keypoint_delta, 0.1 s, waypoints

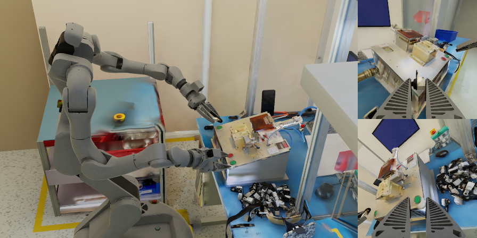R 207 1157 1364, 71 49 51, 16 59 -79, 40. L 183 1168 1708, 64 40 -65, -69 -6 -72, 34. Base. Camera 1324, 0 56 83, 100 0 0

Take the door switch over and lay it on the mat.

R501514501531529442515502416 L494510549547528566493523523 B499500500
